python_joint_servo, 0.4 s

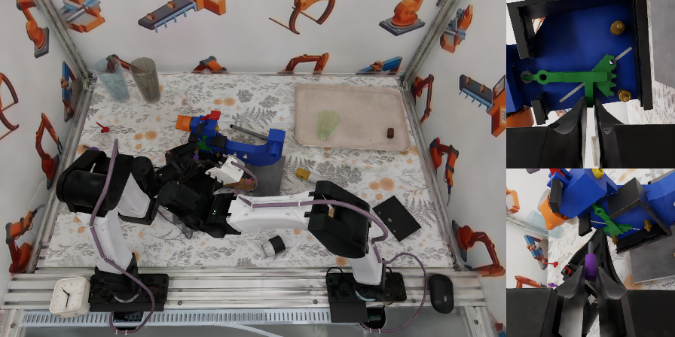R joints 75 116 81 -2 72 81, 278 132 182, 98 -2 -19, -15 -69 -71, 11. L joints -11 109 19 83 40 101, 373 157 113, 65 -76 -8, 2 12 -99, 7. Camera -172 7 954, 49 -2 -87, -1 -100 2
right.servo_j([1.302, 2.018, 1.418, -0.029, 1.256, 1.414])
right.gripper.move(0.011)
left.servo_j([-0.187, 1.904, 0.331, 1.455, 0.699, 1.760])
left.gripper.move(0.007)

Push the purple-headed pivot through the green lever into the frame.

right.gripper.move(0.000)
left.servo_j([-0.192, 1.824, 0.337, 1.376, 0.702, 1.763])
left.gripper.move(0.000)
